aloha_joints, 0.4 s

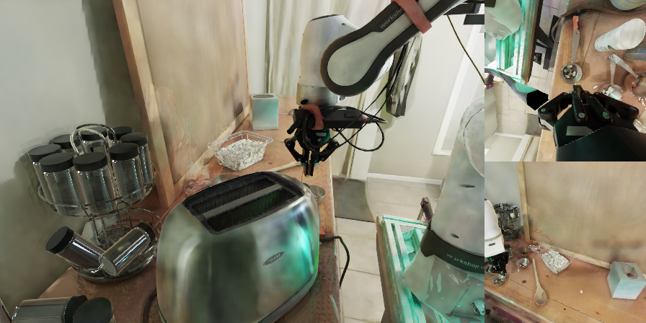R joints -13 -29 -14 -166 -11 137 56, 302 -139 73, 1 1 -100, 96 30 1, 8. Camera 262 518 405, 28 -86 -43, -95 -31 -2
[-0.220, -0.508, -0.245, -2.889, -0.192, 2.384, 0.985, 0.10]

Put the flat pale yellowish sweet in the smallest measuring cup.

[-0.206, -0.548, -0.218, -2.987, -0.209, 2.434, 1.001, 0.00]
